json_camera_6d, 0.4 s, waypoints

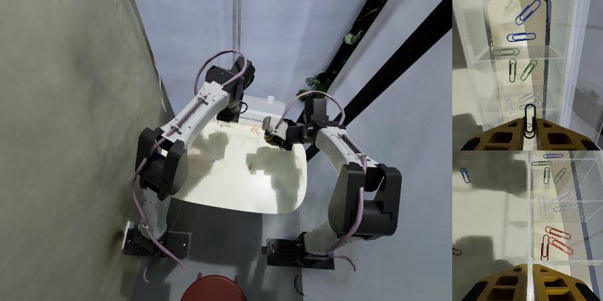R 143 -49 803, -69 -1 73, 22 -96 20, 2. L 17 -124 791, 6 14 99, 22 -97 12, 7. Camera 817, 1 -38 -92
{"right": {"position": [0.143, -0.049, 0.803], "rotation": [-0.692, -0.294, -0.659, 0.219, -0.956, 0.195], "gripper": 0.002}, "left": {"position": [0.017, -0.124, 0.791], "rotation": [-0.973, -0.212, 0.090, 0.222, -0.967, 0.124], "gripper": 0.007}}

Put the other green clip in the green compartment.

{"right": {"position": [0.144, -0.049, 0.804], "rotation": [-0.695, -0.296, -0.656, 0.221, -0.955, 0.197], "gripper": 0.000}, "left": {"position": [0.011, -0.134, 0.785], "rotation": [-0.972, -0.204, 0.114, 0.215, -0.973, 0.089], "gripper": 0.004}}
